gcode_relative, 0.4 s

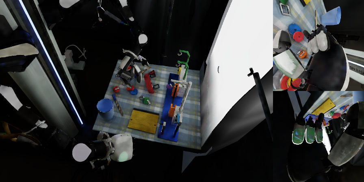R 350 -300 113, -34 83 -45, -92 -18 36, 65, tips 47 123 71, 58 37 85, 27 85 -4, 45 78 -12, 57 81 -32. L 361 43 54, 25 -20 -95, -66 -75 -2, 41, tips 36 -107 74, 40 -43 81, 18 -76 6, 34 -76 -8, 48 -75 -21. Camera 505 -573 815, -13 59 -79, 98 21 0

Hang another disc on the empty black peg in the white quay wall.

T1 G91 G1 X0.0 Y0.0 Z0.0 A0.0 B0.0 C0.0 S70.8
T2 G91 G1 X-11.0 Y-0.5 Z-3.4 A7.6 B10.3 C6.1 S56.6
T2 M100 (thumb) -0.7 -4.3 0.6
T2 M100 (index) -0.2 4.4 1.1
